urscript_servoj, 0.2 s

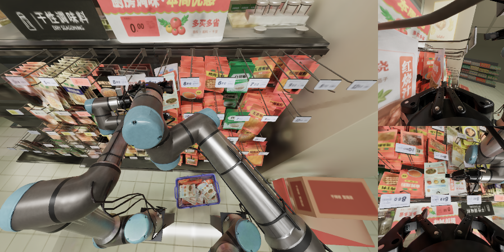R joints 129 -90 78 -148 -114 11, 485 169 1555, 92 23 -32, -23 97 4, 88. L joints 100 -75 95 -161 -170 -153, 589 238 1369, 32 -94 -11, -92 -33 19, 2. Camera 80 2 1854, 56 5 -83, 5 -100 -2
servoj([2.2594, -1.5707, 1.3659, -2.5809, -1.9978, 0.1938]) # right
rq_move(0) # right
servoj([1.7497, -1.3174, 1.6600, -2.8139, -2.9644, -2.6644]) # left
rq_move(249) # left

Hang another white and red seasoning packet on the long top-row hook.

servoj([1.7496, -1.3168, 1.6597, -2.8200, -2.9634, -2.6701]) # left
rq_move(255) # left
